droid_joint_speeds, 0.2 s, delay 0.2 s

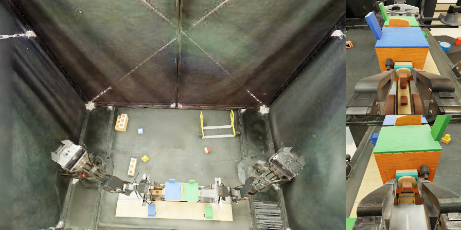R joints 45 -1 67 -127 60 160, -125 -133 112, 1 97 -25, 100 -1 1, 30. L joints -30 1 56 141 42 -160, -122 68 113, -5 -94 -33, -100 5 0, 30. Camera -224 7 1240, 44 1 -90, 3 -100 0

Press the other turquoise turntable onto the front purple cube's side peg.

[-0.03, -0.02, 0.03, -0.07, -0.02, 0.03, 1.00, -0.25, 0.12, -0.09, -0.62, 0.28, 0.28, 1.00]
